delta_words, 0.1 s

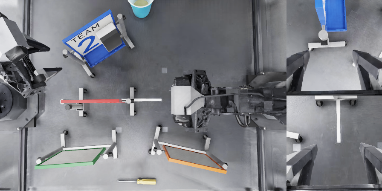R 81 555 7, -55 84 0, -2 -1 100, 56. L -238 503 113, 47 83 29, 52 0 -85, 56. Camera 722, 0 100 4, 100 0 0

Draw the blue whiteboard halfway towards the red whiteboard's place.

R right 0 open 1 L right 2 down 6 away 9 ccw 1 open 1
